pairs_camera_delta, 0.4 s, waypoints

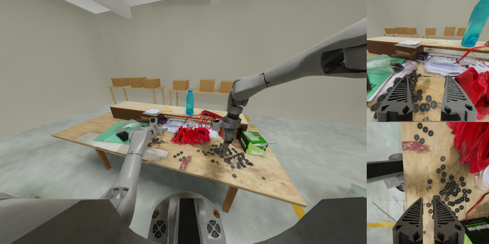R 257 184 647, 0 89 46, 33 -44 83, 35. L -203 61 880, 0 -2 100, 100 -1 0, 119. Base. Camera 585, 0 -89 -46

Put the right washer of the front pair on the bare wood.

R: position x=+0 y=+0 z=+0 rotation rx=+0.0 ry=-0.3 rz=-0.1 grip=-1 | L: position x=+0 y=+1 z=+0 rotation rx=-0.1 ry=+0.0 rz=+0.0 | base forward=+19 left=-1 turn_left=+0.8
